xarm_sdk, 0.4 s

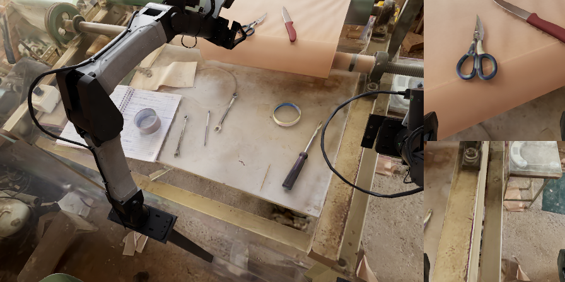R 328 -257 197, 73 0 -68, 1 -100 1, 98. L 531 184 254, 71 -32 -62, -42 -91 -1, 95. Camera -51 -98 700, 42 36 -83, 37 -91 -21
right.set_servo_cartesian([327.8, -256.7, 196.5, 179.2, -47.0, 1.1])
right.set_gripper_position(844)
left.set_servo_cartesian([531.4, 183.9, 254.2, -179.2, -51.3, -25.5])
left.set_gripper_position(819)

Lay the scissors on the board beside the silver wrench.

right.set_gripper_position(850)
left.set_servo_cartesian([606.9, 172.3, 236.2, -180.1, -50.7, -27.5])
left.set_gripper_position(827)
